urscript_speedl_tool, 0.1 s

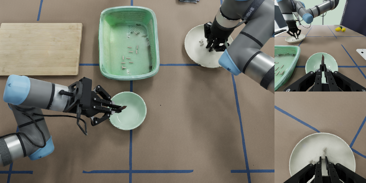R 303 778 479, 1 100 0, 48 0 -88, 16. L -59 717 204, 82 58 -1, -1 0 -100, 11. Camera 796, 1 94 35, 100 -1 0

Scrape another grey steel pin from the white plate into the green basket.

speedl(in_tool([-0.013, 0.007, -0.059, 0.00, -0.01, -0.14]), a=5) # right
rq_move(254) # right
speedl(in_tool([0.000, 0.000, 0.000, 0.00, 0.00, 0.00]), a=5) # left
rq_move(254) # left
